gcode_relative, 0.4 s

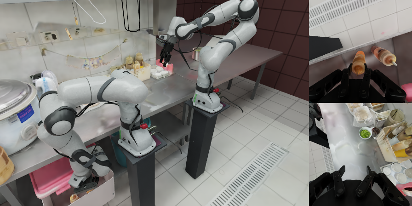R 346 -203 723, 11 32 -94, 94 -34 0, 77. L 89 594 169, 9 -4 -100, 30 95 -1, 44. Camera -692 685 1264, 66 -51 -55, -62 -79 0

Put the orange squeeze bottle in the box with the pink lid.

T1 G91 G1 X0.0 Y0.0 Z0.0 A0.0 B0.0 C0.0 S76.3
T2 G91 G1 X0.1 Y0.3 Z-1.1 A-0.1 B0.4 C0.2 S66.2
